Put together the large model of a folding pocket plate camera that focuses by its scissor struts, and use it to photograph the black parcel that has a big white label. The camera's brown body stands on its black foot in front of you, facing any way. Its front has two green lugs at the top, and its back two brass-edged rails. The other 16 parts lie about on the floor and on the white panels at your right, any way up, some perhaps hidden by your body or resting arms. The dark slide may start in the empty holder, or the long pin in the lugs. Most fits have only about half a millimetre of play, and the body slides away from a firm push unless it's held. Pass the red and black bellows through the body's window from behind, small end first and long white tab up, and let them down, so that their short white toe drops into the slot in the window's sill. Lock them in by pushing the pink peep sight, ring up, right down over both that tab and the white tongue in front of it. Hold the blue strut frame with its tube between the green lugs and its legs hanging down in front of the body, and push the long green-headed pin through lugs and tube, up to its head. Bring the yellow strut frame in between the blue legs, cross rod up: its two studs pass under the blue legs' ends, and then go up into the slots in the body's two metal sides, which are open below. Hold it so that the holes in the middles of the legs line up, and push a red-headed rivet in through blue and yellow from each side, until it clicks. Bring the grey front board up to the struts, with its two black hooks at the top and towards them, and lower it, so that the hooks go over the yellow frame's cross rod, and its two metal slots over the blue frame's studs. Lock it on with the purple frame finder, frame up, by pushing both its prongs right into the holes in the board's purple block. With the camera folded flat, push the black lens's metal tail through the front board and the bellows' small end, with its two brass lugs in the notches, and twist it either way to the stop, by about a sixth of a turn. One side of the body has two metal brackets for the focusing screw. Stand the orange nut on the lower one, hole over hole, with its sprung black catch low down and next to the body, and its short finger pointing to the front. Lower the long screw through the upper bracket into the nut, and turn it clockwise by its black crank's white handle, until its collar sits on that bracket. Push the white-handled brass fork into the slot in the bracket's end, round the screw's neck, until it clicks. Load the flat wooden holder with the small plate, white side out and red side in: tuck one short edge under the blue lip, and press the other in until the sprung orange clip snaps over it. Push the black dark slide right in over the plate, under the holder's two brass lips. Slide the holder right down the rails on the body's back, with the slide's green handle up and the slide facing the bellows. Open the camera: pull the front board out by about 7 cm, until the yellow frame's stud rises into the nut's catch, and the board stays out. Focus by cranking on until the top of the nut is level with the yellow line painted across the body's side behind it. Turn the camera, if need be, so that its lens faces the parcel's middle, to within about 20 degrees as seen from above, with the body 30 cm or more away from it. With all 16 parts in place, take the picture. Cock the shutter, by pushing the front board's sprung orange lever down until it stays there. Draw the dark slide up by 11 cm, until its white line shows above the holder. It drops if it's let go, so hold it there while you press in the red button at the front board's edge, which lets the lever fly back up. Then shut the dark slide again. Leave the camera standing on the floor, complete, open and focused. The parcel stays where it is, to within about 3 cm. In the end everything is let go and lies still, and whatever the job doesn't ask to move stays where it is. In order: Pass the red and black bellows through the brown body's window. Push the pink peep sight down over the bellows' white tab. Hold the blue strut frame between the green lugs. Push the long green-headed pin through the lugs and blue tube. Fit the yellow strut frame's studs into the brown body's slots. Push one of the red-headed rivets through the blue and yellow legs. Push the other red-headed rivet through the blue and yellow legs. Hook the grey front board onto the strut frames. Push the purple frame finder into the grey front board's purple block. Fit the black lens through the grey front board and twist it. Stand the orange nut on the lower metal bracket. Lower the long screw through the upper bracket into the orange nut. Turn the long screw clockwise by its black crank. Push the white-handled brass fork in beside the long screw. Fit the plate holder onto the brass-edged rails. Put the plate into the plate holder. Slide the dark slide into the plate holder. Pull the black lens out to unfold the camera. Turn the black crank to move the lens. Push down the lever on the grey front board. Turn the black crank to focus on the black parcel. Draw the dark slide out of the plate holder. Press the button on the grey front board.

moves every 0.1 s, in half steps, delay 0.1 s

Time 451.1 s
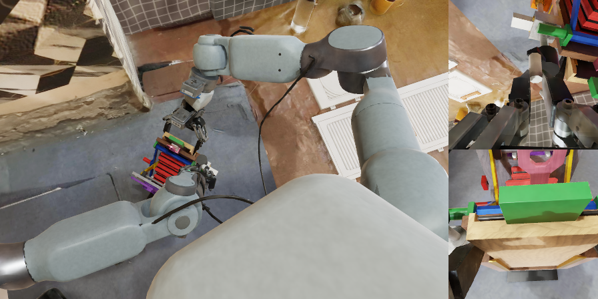C573 R465744323466574442414499550095e565650339 L484726308511585552404496526012e392643236

L481502499
L480502501
L480502502
L479502504
L479502509
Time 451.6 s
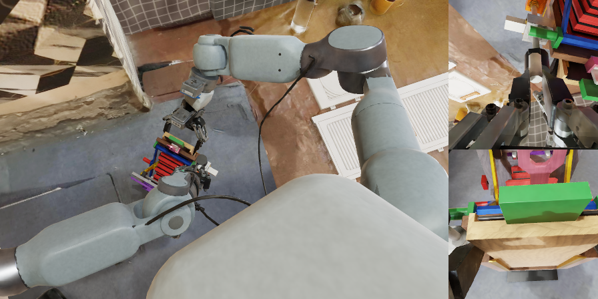C573 R465744323466574442414499550095e565650339 L481726308511585551404496527012e390641234

L478502511
L477502514e494480498
L473502517e494478500
L473502519
L476502521
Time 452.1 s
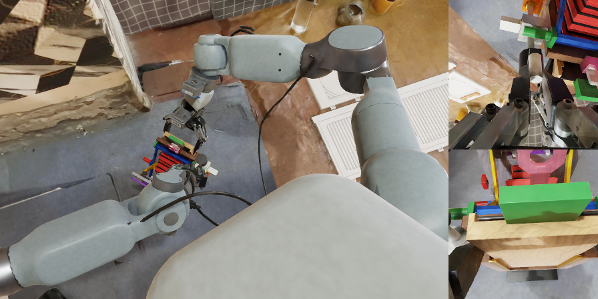C573 R465744324466574442414499551095e565649339 L479726309512585551404497528012e389638234

L478502523
L479502526
R500500496 L480502527
R498500495 L482502527
R498500495 L487502527e501486513
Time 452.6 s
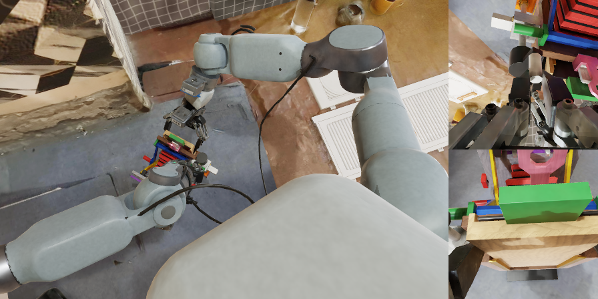C573 R466744325466574443414499551095e565649339 L476726313510585551404496527012e389637235

R498500495 L495502522e502484516
R498500495 L499502519
R498500495 L504500517
R498500495 L507500516
R498500495 L509500515
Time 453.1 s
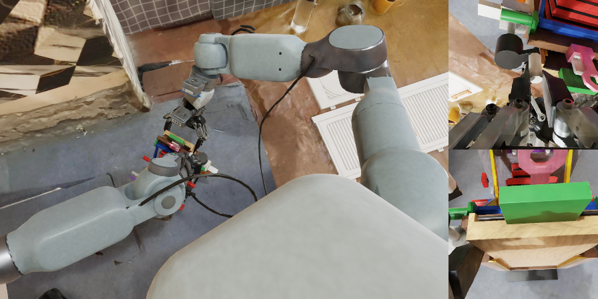C573 R466744325466574443414499551095e565649339 L476726318509585551404495526012e390635238

R498500495 L510500513
L513500512
L515500511
L518500509e509494521
L520500508e509492521
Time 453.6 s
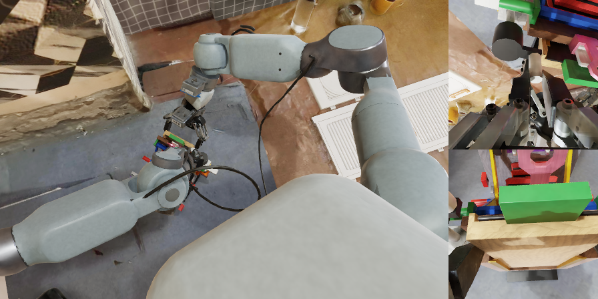C573 R465744325466574443414499551095e565649339 L477726321509585552403495525012e392635241

L522500505
L521502502
L523502501
L524500499
L525500497
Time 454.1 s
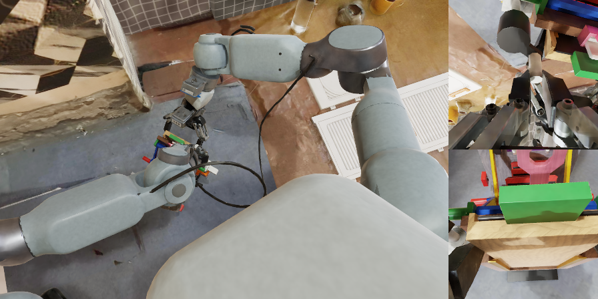C573 R466744325466574443414499551095e565649339 L480726323508585552403494525012e394635245

L528500494
L529500492
L530500491
L531500487
L532500485498502495490
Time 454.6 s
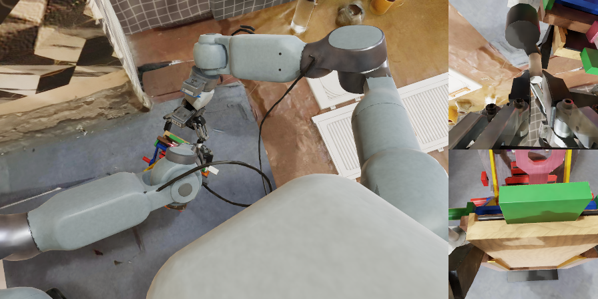C573 R466744324466574443414499551095e565650339 L482726323508585552403494524012e395636248

L531500482498502495490
L532500481498504495490
L528500479
R500500504 L526500478
R500500504 L524500478
